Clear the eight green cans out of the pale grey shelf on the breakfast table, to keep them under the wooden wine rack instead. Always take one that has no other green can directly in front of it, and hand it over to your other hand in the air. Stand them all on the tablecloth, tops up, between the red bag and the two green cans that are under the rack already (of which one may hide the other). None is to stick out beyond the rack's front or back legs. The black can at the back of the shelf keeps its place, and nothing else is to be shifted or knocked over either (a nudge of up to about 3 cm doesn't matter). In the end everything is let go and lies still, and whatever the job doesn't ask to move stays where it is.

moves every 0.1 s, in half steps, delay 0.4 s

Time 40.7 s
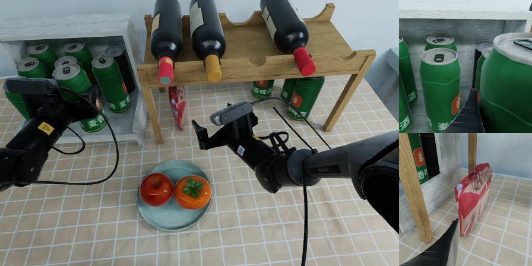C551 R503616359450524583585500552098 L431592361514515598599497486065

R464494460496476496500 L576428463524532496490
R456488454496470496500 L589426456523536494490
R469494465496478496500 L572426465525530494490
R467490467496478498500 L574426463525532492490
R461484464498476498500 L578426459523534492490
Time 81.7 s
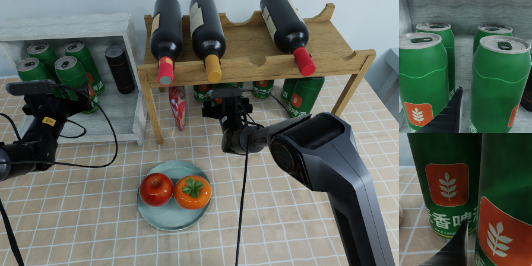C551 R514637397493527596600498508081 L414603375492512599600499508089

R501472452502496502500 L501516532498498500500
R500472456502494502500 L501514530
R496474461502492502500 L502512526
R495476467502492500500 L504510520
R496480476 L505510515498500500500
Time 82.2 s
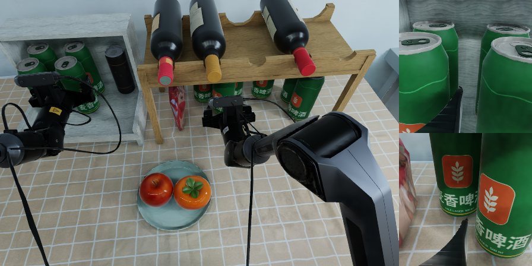C551 R514634386491528596599498510081 L412605384489512599599499511089

R496482482502494500500 L503508512
R496482484502494500500 L503508510
R496482484502494500500 L505508511
R494482483502494500500 L505508511
R494484483502492500500 L505508511498498500500
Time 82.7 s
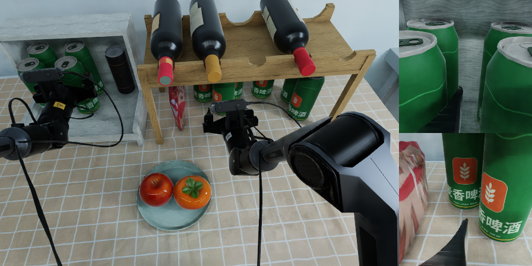C551 R513631379487528595599498514081 L411606388488512599599499512089

R495488487 L503508508
R497490492 L506506505498500500462
R500492496 L508506501498502500462
R502492498 L508506501500502500476
R502492498 L506508499498502500486
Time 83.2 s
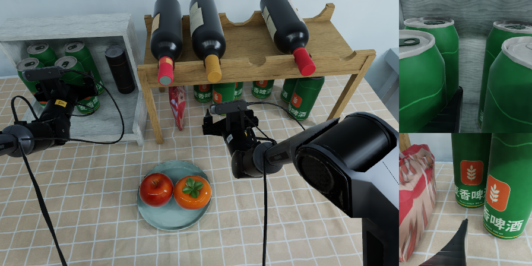C551 R512629376483528594598498519081 L411607390487513598599499513089

R502492498 L506508499498502500486
R502492498 L504508498498502500486
R502492498 L504508498
R502494498 L504508498
L504508498
L504508498
L504506500
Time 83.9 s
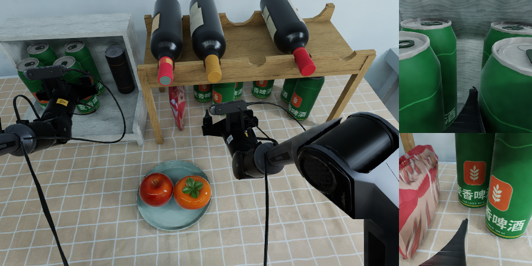C551 R512629376481528594598498520081 L412607391487513598599499513065

L504506500
L502506498
L502506498
L502506500
L502506500
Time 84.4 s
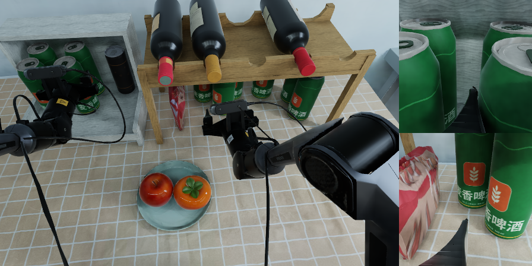C551 R512628375481528594598498520081 L412607391487513598599500513065

L502506498
L502506498
L502506500
L502506500
R496496496500498500500 L502476502506500499490
R495490491500496500500 L501446506514500499490
R493488487500494502500 L503418508522500502490
R493492489500494500500 L503412510524500502490
R482486474498484500500 L506386499526500502490
R474476459498474500500 L507360487528500503490
R477482466498478500500 L505362486528500503490
R473484465496476500500 L521362470528508503490
R473486463496476498500 L541370454526514500490
R474486461494476497500 L549380448524518500490
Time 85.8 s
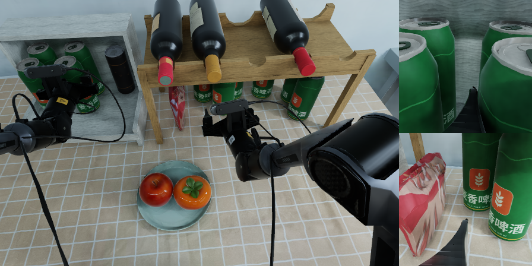C551 R510624372476526593597499525081 L412606391488514598599500512065

R473486463496476498517 L561390446524524500490
R475488464496476498517 L570396442524526500490
R475490464496476498510 L574400439524528500490
R483494472496482498500 L561404453524524498490
R481496472496482498500 L563408454526524498490
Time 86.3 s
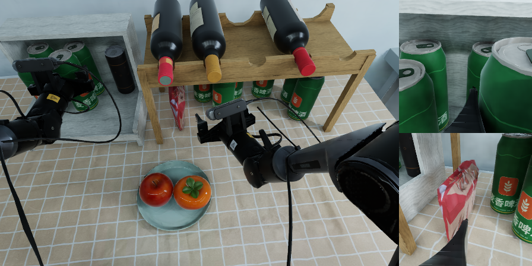C551 R504619364459525588590499543085 L417597384494514599600499506065

R479494470496480498500 L565410450526526496490
R475492464494478497500 L576412441524530496490
R481496472496484498500 L565410454526526496490
R481498472496484498500 L567406454529528495490
R477498470496480498500 L571408448529528495490
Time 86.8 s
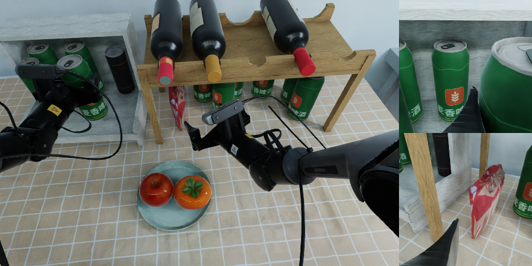C551 R498615357446525580583499556098 L428595373510516598599498490065

R469494463496476498500 L578410441527532492490
R477496470496482496500 L569412452527528492490
R479496470496484496500 L569412452525528492490
R475496468496482496500 L573414449525530490490
R469494463496478498500 L582416439525534490490
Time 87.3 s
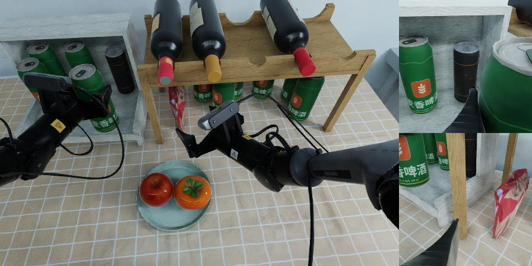C551 R493612351434525571573500568098 L440594363526517595596498474065

R475496469498482498500 L569418450525528490490
R475494471498482498500 L573418451523530490490
R471488469498480498500 L577418449523532490490
R465484465498476498500 L586418442523536488490
R472486473500482498500 L573420451521530488490
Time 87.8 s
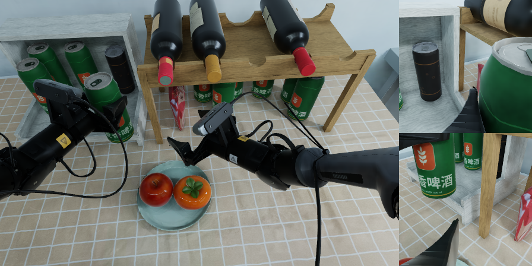C551 R488609344425526561563500577098 L452592353542516589591497458065

R474486477500484498500 L577422455521530488490
R476486480502486500500 L582422458519532488490
R474484479500484500500 L593422455519536486490
R479486484502488500500 L578420463519530486490
R481484488502490500500 L581420468520530484490
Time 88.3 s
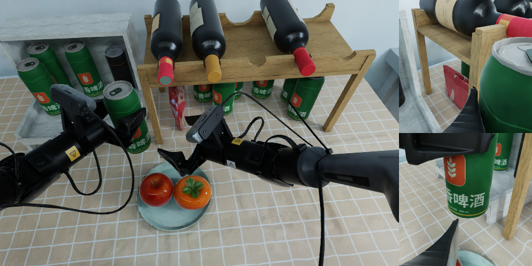C551 R483608336417527549551501586098 L464591344557516581582497443065

R481484490502490502500 L587422470520532484490
R484486495502492502500 L573428475517526486490
R490488499 L562430478517522486490
R494490503 L550432481515518485490
R495492506502502502460 L537434487515514485490
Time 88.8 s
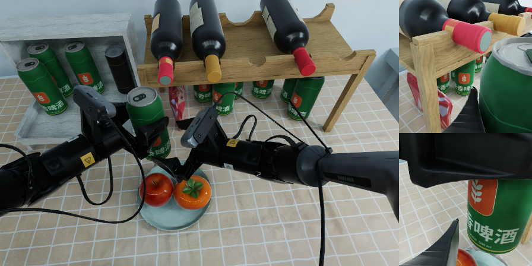C551 R479606332413528541543501590098 L478589338570515570571497430065

R495490508502502502460 L527434489516512483490
R495492508502502502465 L519434492516508483490
R490490499502498502483 L515434493516508483490
R488490497502498502484 L515432493515508485490
R488490497502498502484 L515432493516508483490
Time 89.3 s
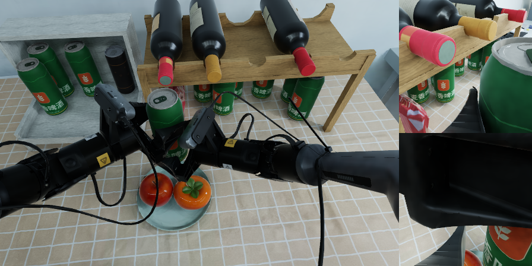C551 R479606331412528539541501591076 L487588335576515563564497423065

R506472505505502507490 L505460484511508489535
R523452508507506511490 L494486473509508495535
R531442513509508515490 L489506471504506500525
R548438527512518517490 L466520475500500504506
R563446534512524517490 L448512481502494502500
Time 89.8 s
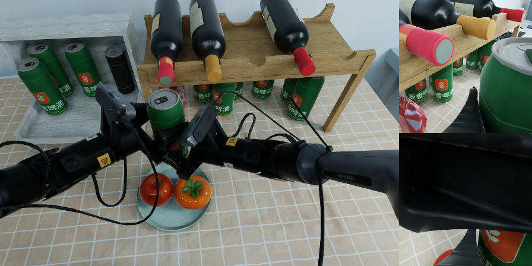C551 R479606332413529539542502591066 L487588335577514562563497423069

R575458539513530515490 L437498482504492500500
R576464541513532515490 L428496495504488498500
R572466543515532515490 L423498509504486498500
R570468543515532515490 L420502519504482498500
R551462537517524516490 L441500512504486498500
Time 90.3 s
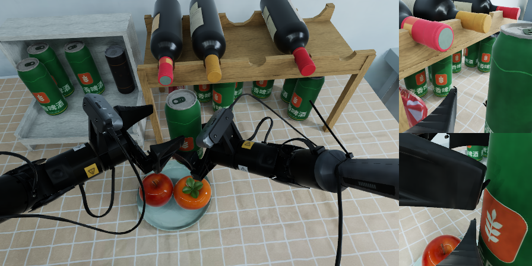C551 R489607333417530547550502587066 L481590331577514562563496423098

R547472539517526516490 L442500517504486498500
R544484542519528514490 L435500524504484498500
R550498547517532514490 L425500531504480498500
R542494542515526511490 L443504525504484500500
R541494552515526511490 L443510527502484500490
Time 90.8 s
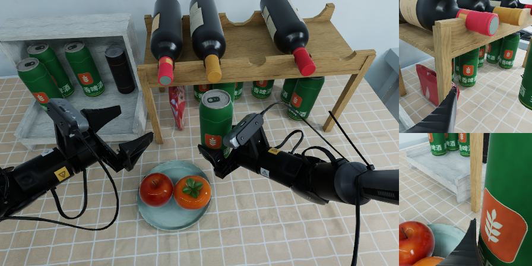C551 R504612338428530563566502575066 L466592334569514571572497431098

R540496564517528510490 L437512532502482500490
R543502572519532510490 L424512537502478498494
R538492564517528510490 L441506531502482498500
R537482574519528508490 L440504535504482498500
R538474586519528508490 L434502538504480498500
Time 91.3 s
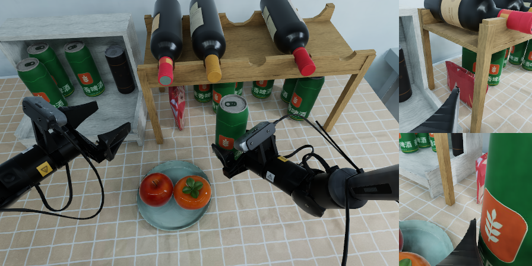C551 R512620343439529574577502563066 L453592340559513579580498440092

R541474598521530508490 L423502545506478499500
R534470584519524508490 L438498534504482498500
R534460586519524508490 L438498536506482499500
R534450592522524506490 L434500538504480498500
R536446604520526506490 L421504545504476500500
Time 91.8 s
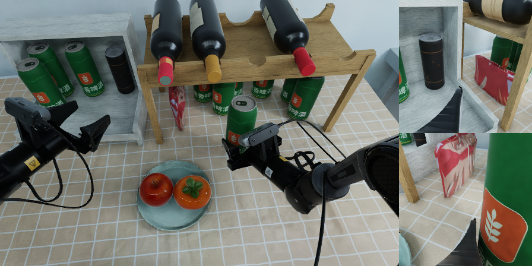C551 R520628353453531583587501549066 L439596347547514587588497453089

R532450585518522504490 L438500534504480500500
R534450586518522504490 L436502536504480500500
R534448590518522504490 L430506540504478500500
R537444602518524504490 L417508544502476500500
R530444585518520506490 L435506534502480502500
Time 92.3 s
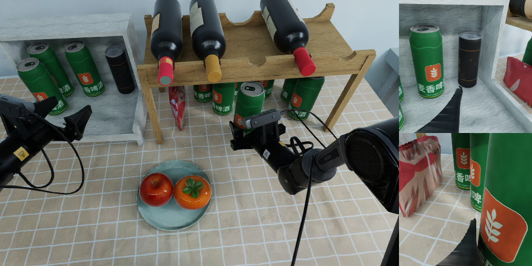C551 R526629367465528589593501536066 L425598354535513593594497465089

R528444585518520506490 L433506534502480502500
R528444589520520504490 L428506537502478502500
R529440599520522504490 L417508544502474500500
R527440581520520504490 L435506534502478500500
R523440574520518504490 L433506534502478500500
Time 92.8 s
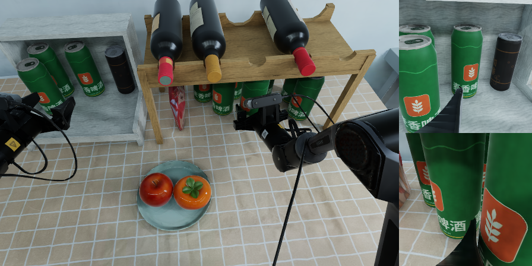C551 R531629381477528593597500524066 L412600361522513597598497478089

R519442572520516502490 L428506535502478502500
R516442564520514502490 L437504532502480502500
R514466542514510501490 L454502522502486502500
R512486523510508503490 L471500513502492500500
R511496515508506503490 L479500510502494500500
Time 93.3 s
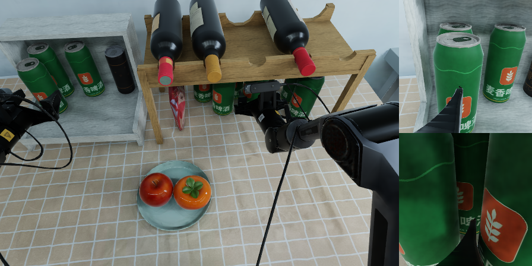C551 R535629395487527595599499514066 L399602368508513599600497492089

R509492513508504503490 L483498508
R507482515510504503490 L485498507502494502500
R507480515510504503490 L485496507
R507484513510504503490 L487496507
R507490511508504503516 L491496505
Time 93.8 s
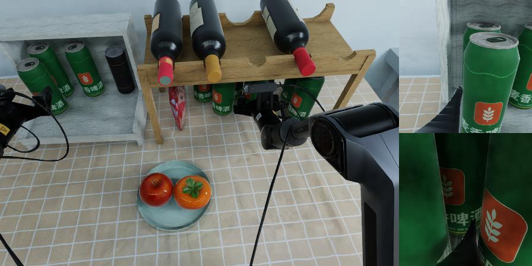C551 R536636398491530595599498510066 L392603372501513599600497500089

R505494509506504503516 L494496503
R506500505504504502513 L494498501
R504510502 L494498501
R502514500 L494498501
R504516500 L494498501
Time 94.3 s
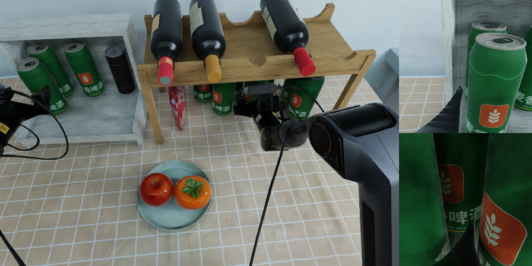C551 R536636398491528596600498510074 L390603373499512599600498501089

R504514500 L494498501
R504512500 L496498502
R504510500 L498496502
R506510501 L498496502
R506512501 L500494502
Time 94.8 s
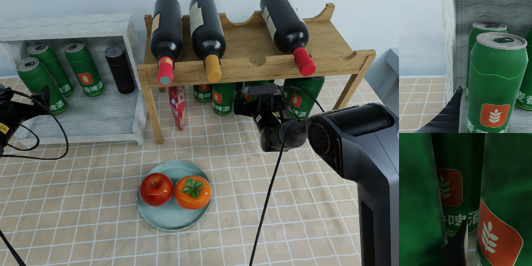C551 R537635399492526596600498509081 L390603373499513599600498502089

R506512501 L500496502
R504510500 L500496502
R504510500
R504512500
R506512501
R506512501
R504512500
R504512500
R506512501
R507506487 L501502510
R506502474 L500504520
R509494449 L500512540
R506484432 L499516556
R506482440 L501516550
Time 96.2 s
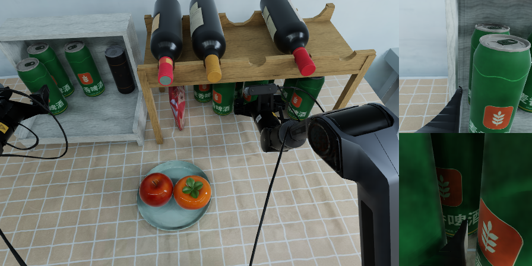C551 R537636398492526596600498509081 L389603373498512599600498502089

R499482448500498502500 L506514543
R492484455500494502500 L507512535
R488484459500492502500 L505510533496500498500
R483486464500492502500 L505510529
R485490470500494500500 L506508523
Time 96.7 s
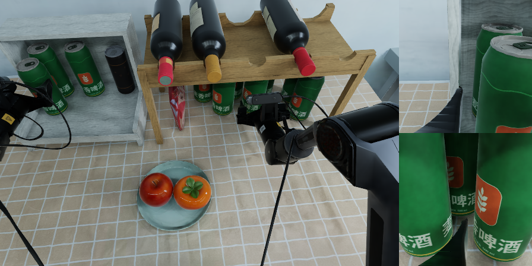C551 R537634388491528596600498509081 L387605381497511599600499503089

R486492477500494500500 L508508517
R488494483500494500500 L509506513
R487494487500494500500 L507506511
R485494487500494500500 L507504511
R485494487500494500500 L507504511
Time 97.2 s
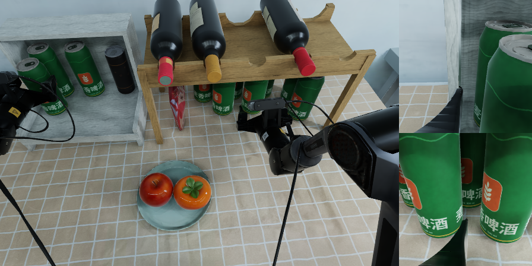C551 R536631380487528595599499513081 L387607387497512599600499503089

R487496487500494500500 L509504511
R493498491 L509502507498500498462
R496498496 L508502503498500498462
L508500503500502498476
L504502500498500498486
